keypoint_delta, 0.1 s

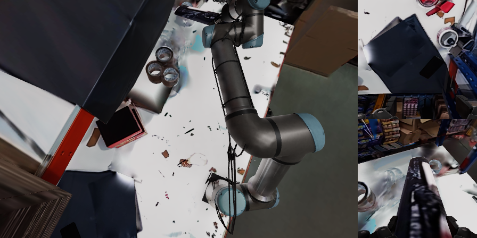R 179 762 682, -29 84 46, 77 -9 63, 76. L -294 651 -381, -44 88 19, -40 -1 -92, 87. Camera 1079, 0 97 24, 100 0 0

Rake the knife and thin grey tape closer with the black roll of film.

R448553568538483559488493489
